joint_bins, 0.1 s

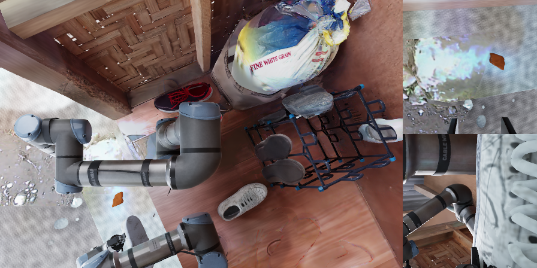R joints 86 -170 -72 -165 75 261, -336 19 22, 68 21 71, 73 -20 -65, 5. L joints 66 -72 -115 -80 105 160, -311 420 274, -15 -22 -96, -5 -97 23, 43. Camera 143 207 1368, 3 7 -100, 90 -43 0

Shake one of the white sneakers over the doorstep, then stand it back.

129 145 119 143 126 122 0 128 128 128 128 128 128 127
